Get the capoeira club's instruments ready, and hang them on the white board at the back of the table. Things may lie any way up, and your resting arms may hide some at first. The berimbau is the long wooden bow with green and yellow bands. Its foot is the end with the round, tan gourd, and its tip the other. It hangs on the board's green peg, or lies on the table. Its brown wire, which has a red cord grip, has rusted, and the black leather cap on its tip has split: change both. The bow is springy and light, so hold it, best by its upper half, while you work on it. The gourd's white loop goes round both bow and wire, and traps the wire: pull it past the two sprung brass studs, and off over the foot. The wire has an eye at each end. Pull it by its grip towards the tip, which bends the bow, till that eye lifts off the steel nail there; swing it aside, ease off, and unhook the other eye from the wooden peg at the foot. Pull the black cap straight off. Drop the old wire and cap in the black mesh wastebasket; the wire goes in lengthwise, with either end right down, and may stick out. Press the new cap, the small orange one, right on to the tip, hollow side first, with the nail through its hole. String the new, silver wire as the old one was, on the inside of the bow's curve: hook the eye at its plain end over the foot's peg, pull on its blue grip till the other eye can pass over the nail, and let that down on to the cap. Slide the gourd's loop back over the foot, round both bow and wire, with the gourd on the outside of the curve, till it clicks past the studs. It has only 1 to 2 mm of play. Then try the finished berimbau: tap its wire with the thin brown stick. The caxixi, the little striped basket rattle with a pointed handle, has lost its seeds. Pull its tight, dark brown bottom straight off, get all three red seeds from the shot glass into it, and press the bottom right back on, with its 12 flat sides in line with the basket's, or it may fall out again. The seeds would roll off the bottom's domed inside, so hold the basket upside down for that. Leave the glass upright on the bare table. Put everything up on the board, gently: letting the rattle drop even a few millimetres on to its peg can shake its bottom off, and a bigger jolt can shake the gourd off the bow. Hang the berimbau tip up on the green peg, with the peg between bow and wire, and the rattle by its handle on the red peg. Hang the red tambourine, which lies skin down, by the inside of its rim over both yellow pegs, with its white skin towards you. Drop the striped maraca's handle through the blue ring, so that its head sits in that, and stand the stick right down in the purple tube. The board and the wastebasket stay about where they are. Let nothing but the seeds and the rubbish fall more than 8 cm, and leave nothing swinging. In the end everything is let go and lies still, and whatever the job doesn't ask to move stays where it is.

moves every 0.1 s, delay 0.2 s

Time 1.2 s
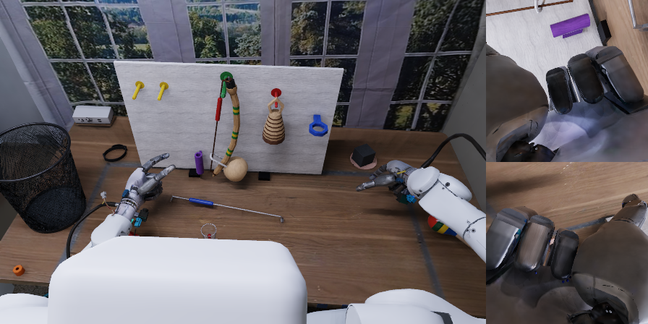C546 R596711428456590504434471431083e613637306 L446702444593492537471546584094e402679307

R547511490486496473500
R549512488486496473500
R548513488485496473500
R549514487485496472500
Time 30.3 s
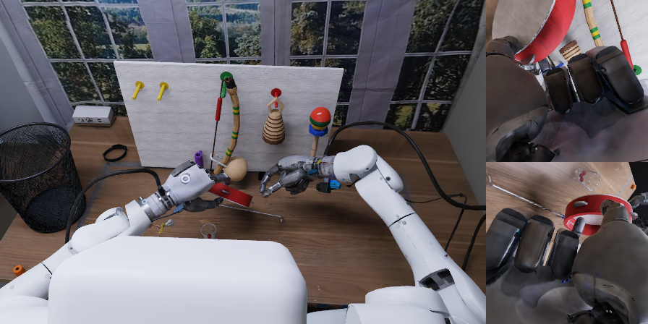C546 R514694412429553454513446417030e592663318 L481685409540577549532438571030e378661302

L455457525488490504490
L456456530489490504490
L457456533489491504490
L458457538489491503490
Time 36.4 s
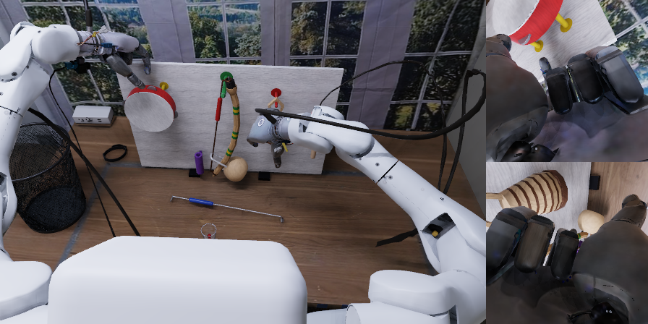C546 R518679437531587538564511424080e595642336 L433637461517598510505489599045e386626347

R498493512519486482500
R498494511519486482500
R499494511519486483500
R499495510517487484500
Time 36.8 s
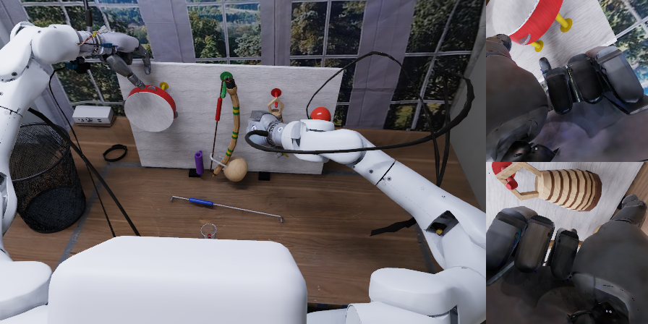C546 R519674444541557571583510444080e597640336 L433637461517598510505489599045e386626347

R499496509515488485500
R498497506512491489500
R499499504508494492500
R497501501504496496500
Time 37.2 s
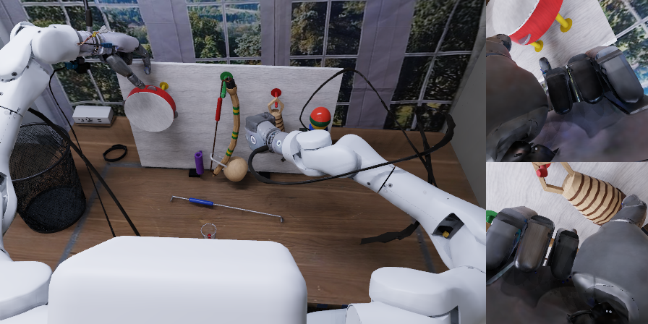C546 R520671449538530587592502460080e599638334 L433637461517598510505489599045e386626347

R498501499
R498501499
R498500499
R498500499
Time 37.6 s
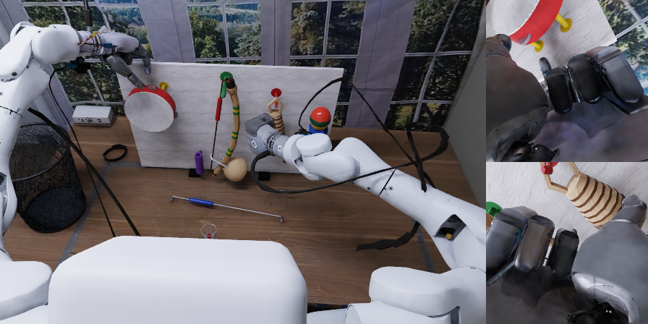C546 R520671449536526590593500463080e600637333 L433637461517598510505489599045e386626347

R498500499
R498501499
R498501499
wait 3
R501501499499493500500
R503501499499487500500
R509500501500485500500
R509500501500483500500
R508502501499486500500
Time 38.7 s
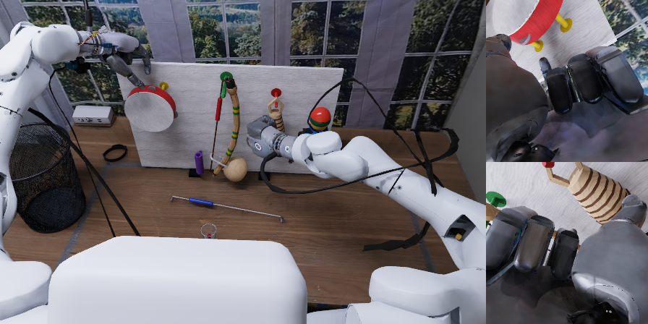C546 R520671448520527594598500479080e603635331 L433637461517598510505489599045e386626347

R508501502499491500500
R504500502500496500500
R503500502
hold
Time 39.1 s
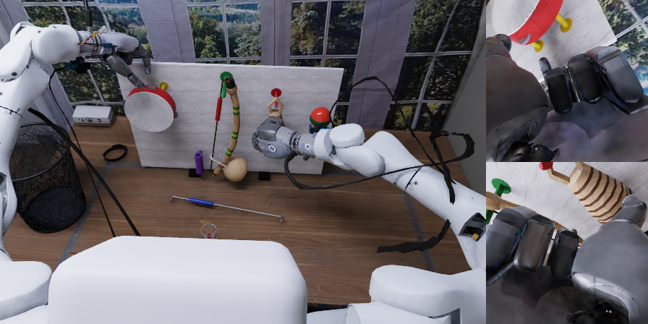C546 R522672448505527596600500494080e605632329 L433637461517598510505489599045e386626347

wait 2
R502503510
R503505519
R503506523
R503506524
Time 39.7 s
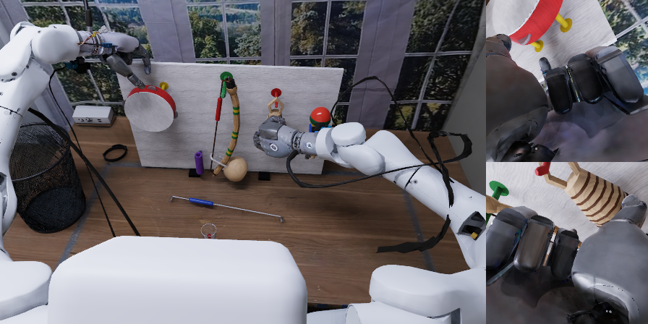C546 R523673452506527596600500494080e603633331 L433637461517598510505489599045e386626347

R502505518
R501503511
R500500505500501500460
R499499501500500500460
